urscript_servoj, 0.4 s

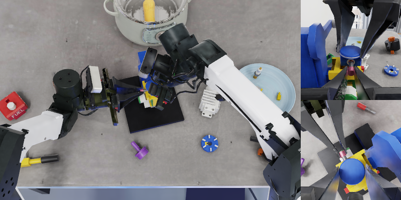R joints 34 110 103 -56 -16 -35, 363 -10 164, 16 45 -88, 95 -31 2, 35. L joints -18 105 47 45 59 12, 357 30 146, 20 -97 -11, -98 -21 3, 9. Camera 2 6 878, 41 -1 -91, -2 -100 0
servoj([0.5987, 1.9204, 1.7937, -0.9816, -0.2874, -0.6135]) # right
rq_move(154) # right
servoj([-0.3106, 1.8285, 0.8193, 0.7790, 1.0368, 0.2008]) # left
rq_move(228) # left

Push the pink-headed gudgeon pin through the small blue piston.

rq_move(255) # right
servoj([-0.3355, 1.8426, 0.8403, 0.7772, 1.0138, 0.1963]) # left
rq_move(255) # left
